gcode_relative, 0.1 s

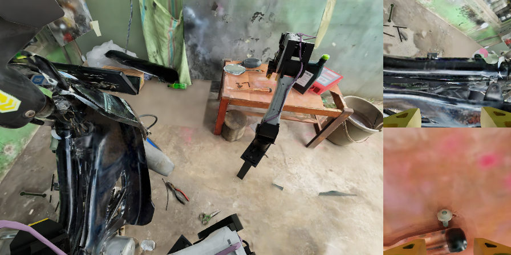R 155 -725 465, 3 -7 -100, -92 -38 0, 31. L 188 388 784, 89 5 -45, 41 -53 74, 39. Camera -28 231 1151, 38 -45 -81, -76 -64 0

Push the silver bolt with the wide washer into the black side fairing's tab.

T1 G91 G1 X-0.2 Y0.2 Z-3.1 A0.2 B0.3 C0.0 S30.3
T2 G91 G1 X0.0 Y0.0 Z0.0 A0.0 B0.0 C0.0 S40.1
